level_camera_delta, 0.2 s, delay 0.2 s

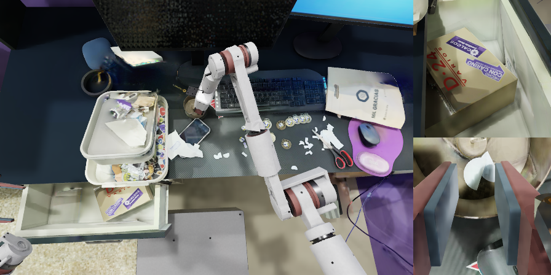R 0 654 289, -10 98 16, 35 -11 93, 20. L -500 586 -40, 91 39 -12, -13 1 -99, 78. Camera 704, 3 97 25, 100 -3 0

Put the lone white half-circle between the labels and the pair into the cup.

R502481497500500501499 L500500500500500500499
